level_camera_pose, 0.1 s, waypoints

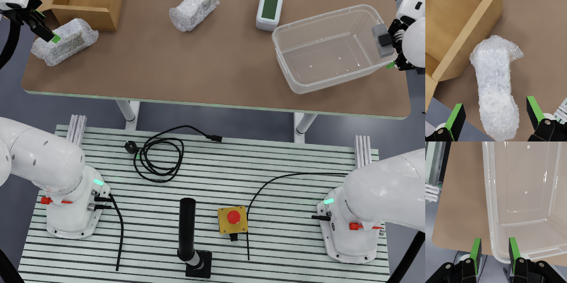R 493 811 555, -7 98 17, -27 -18 94, 43. L -460 837 659, 24 95 19, 61 0 -79, 88. Camera 948, 1 94 35, 100 -1 0
R623703389493598517473482594043 L385709415524595519561500421088

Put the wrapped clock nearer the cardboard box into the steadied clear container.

R625703388495598517469482593044 L385709414525595519561500421088
